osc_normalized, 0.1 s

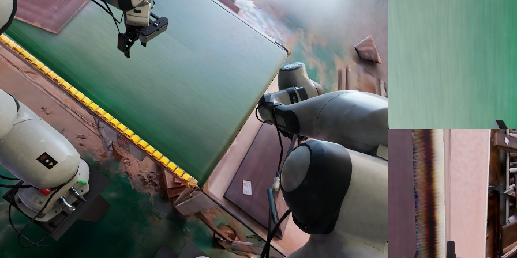R 611 -338 179, 1 -68 -73, -3 -73 68, 21. L 470 401 213, 0 0 -100, -100 3 0, 89. Camera -4 1 800, 51 5 -86, 53 -80 27

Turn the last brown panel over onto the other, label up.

[0.001, 0.057, -0.056, -0.021, -0.005, 0.006, 0.99, 0.000, 0.000, 0.000, 0.000, 0.000, 0.000, -1.00]
